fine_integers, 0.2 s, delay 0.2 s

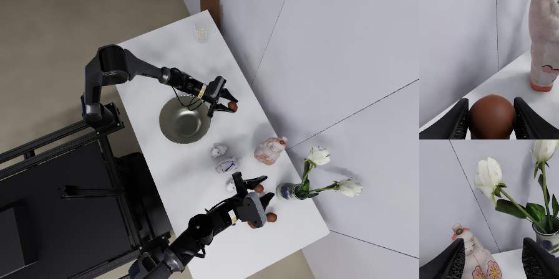R 432 -218 311, 95 10 -30, 0 -95 -30, 48. L 498 97 151, 69 -66 -30, -71 -71 -6, 36. Camera 279 -163 953, 10 21 -97, 91 -41 0
43236,-21816,31146,-23391,2603,-16829,4783,49812,9750,15116,20579,-9081,15490,3585

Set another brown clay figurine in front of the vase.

43235,-21815,31143,-23391,2602,-16828,4745,47755,2872,15711,20153,-10210,15082,0
